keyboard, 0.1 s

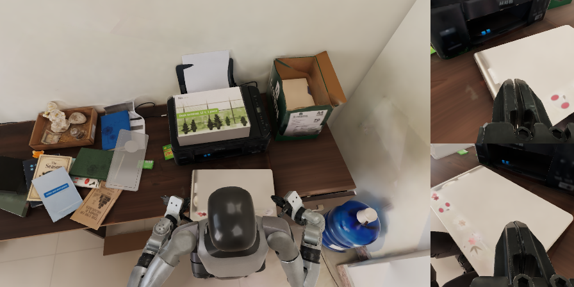R 215 929 316, -66 41 63, 70 3 72, 0. L -114 936 312, 46 42 79, 87 -4 -48, 1. Camera 1066, -1 86 52, 100 1 0

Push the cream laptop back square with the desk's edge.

R> a4 f15 s15 i1 L> d6 f16 s15 i1 e1 l1 x1
